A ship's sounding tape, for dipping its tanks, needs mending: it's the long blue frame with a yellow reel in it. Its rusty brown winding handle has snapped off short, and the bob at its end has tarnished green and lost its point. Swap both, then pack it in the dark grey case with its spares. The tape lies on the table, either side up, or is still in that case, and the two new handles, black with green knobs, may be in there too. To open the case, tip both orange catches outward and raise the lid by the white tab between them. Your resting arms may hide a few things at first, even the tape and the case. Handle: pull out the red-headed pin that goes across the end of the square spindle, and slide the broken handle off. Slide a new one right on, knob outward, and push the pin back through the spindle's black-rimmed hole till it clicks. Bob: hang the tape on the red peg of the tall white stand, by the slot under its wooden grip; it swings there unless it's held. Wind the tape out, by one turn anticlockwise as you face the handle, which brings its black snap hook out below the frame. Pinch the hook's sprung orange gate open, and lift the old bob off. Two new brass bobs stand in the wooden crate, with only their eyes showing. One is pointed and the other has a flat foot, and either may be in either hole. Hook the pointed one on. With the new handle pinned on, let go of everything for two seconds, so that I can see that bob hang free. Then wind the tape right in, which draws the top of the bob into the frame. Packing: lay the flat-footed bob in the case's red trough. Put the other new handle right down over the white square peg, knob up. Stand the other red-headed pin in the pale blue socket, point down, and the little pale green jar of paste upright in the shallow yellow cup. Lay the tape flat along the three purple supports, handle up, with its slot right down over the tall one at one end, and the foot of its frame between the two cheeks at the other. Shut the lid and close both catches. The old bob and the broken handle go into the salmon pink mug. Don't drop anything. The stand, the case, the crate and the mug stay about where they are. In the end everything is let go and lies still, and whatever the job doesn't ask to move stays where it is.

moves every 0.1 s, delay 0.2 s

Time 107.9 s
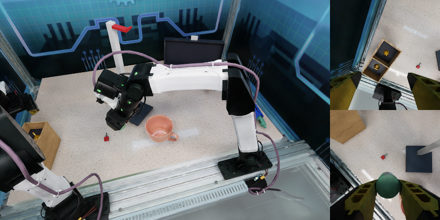C549 R463636357459589521548501587043 L386622347485597520580500560093

R538487526500512498490
R539488526500512498490
R542489530500513498490
R537489524500512498490
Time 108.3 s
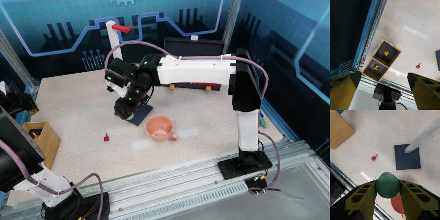C549 R470633367461589525557502582043 L386622347485597520580500560093

R536490524500511498490
R536491524500511498490
R540492530500513498490
R536492523500511498490
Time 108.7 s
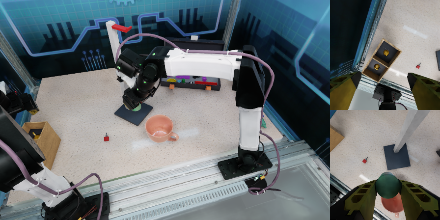C549 R476632378464589529565502576043 L386622347485597520580500560093

R535492522500511498490
R534493522500510498490
R538494528500512498490
R534494521500510498490
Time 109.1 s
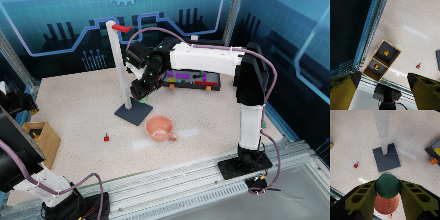C549 R482632388467589532573502569043 L386622347485597520580500560093

R532494521500510498490
R531495521499510498490
R533496528499511498490
R528496522499509498490
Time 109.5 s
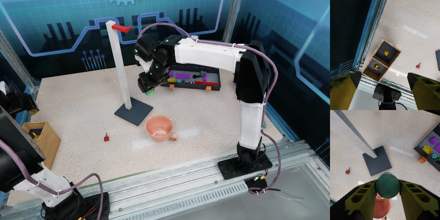C549 R489632398471589536579502561043 L386622347485597520580500560093

R525498523499509498490
R521500524499509498490
R522504531499510498490
R520505524499508497490
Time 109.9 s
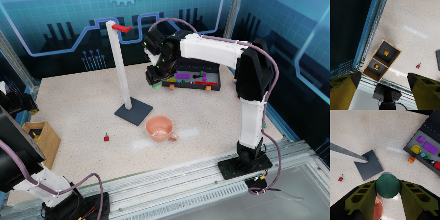C549 R496631408474588539585502552043 L386622347485597520580500560093

R520506525499509497490
R518504527499509498490
R519504534500511499490
R519503526499509498490
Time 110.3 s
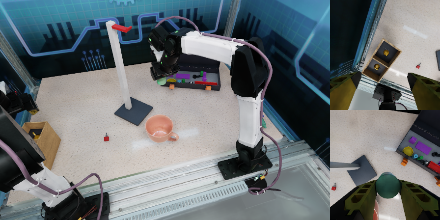C549 R501634418479589540590501544043 L386622347485597520580500560093

R519505525499509498490
R516505527499509498490
R519508533499511498490
R519508524499510498490
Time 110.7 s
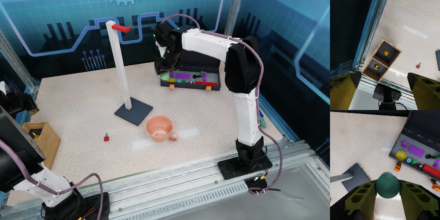C549 R505635429482589542593502536043 L386622347485597520580500560093

R519511523498510498490
R516511525498511498490
R514512532499512498490
R518515532498513498490
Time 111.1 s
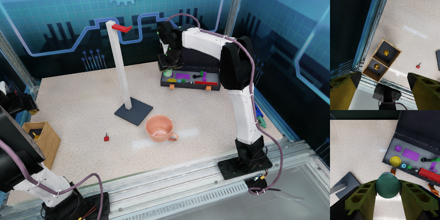C549 R508638439485589544596502529043 L386622347485597520580500560093

R520517528497513497490
R518515523497512497490
R516514519498511497490
R514510508497508497490
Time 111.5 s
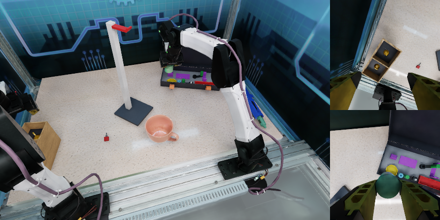C549 R510643452488588546598503520043 L386622347485597520580500560093

R512513501497506497490
R510514497497505497490
R509517497498505497490
R509517496498505497490
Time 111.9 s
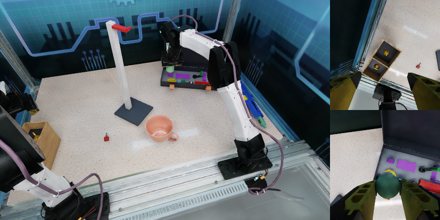C549 R512646457490588546599502516043 L386622347485597520580500560093

R509518497498505497490
R508515498499505498490
R507514499500505499490
R507516499499504498490
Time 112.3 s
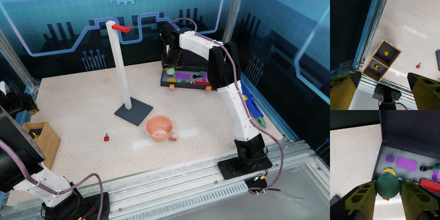C549 R512650456492589544599502516043 L386622347485597520580500560093

R507514499500504499490
R506511500501504499490
R507511499500504499490
R507505499500504499490
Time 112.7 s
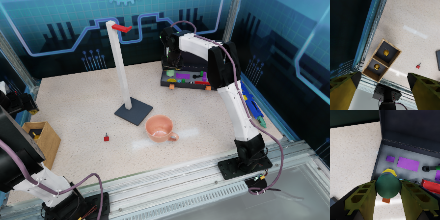C549 R512653456492589544599501516043 L386622347485597520580500560093

R506501500501504499490
R507502499500504499490
R507502499500504499490
R507502498500504499490
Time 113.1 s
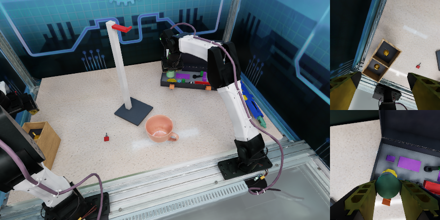C549 R512654456492589544599502516043 L386622347485597520580500560093

R507502498500504498490
R506499499500503499490
R503495500
R502495500
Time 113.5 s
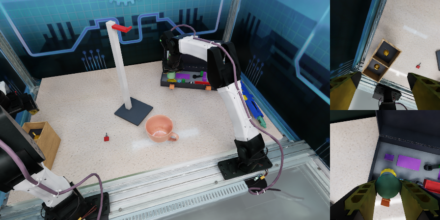C549 R513656456494590544599500513043 L386622347485597520580500560093

R501495499
R500496499
R500496499
R500496499
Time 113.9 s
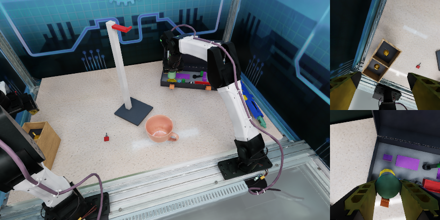C549 R514656456495590544599500512043 L386622347485597520580500560093

R500495499
R500495499
R500495500
R500495499
R500500500
R500506500
R499507501
R498510502
R497509504
R497511504
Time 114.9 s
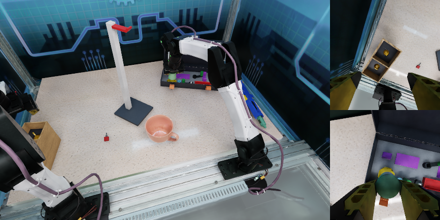C549 R515658455495590543599500512043 L386622347485597520580500560093

R497511505
R497511505
R497512505
R498512505
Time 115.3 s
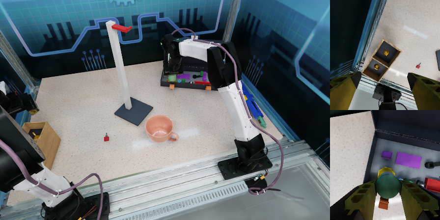C549 R515660455495590543599500512043 L386622347485597520580500560093

R498509505
R497507505
R498507504
R498507503
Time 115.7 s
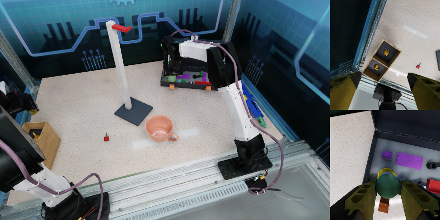C549 R515661455495590544599500511043 L386622347485597520580500560093

R498508503
R498508502
R499508501
R500509500
